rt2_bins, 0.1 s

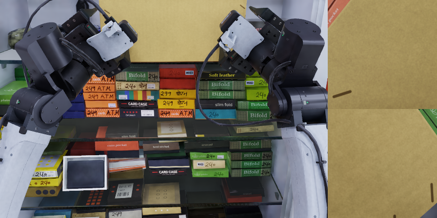R 241 -154 720, 85 34 39, -13 -60 79, 93. L 223 118 721, 85 -31 43, 17 -61 -77, 93. Camera -477 -9 799, 94 2 -34, 2 -100 0

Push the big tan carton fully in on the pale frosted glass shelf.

0 130 128 128 127 129 127 16 130 128 128 128 129 129 15
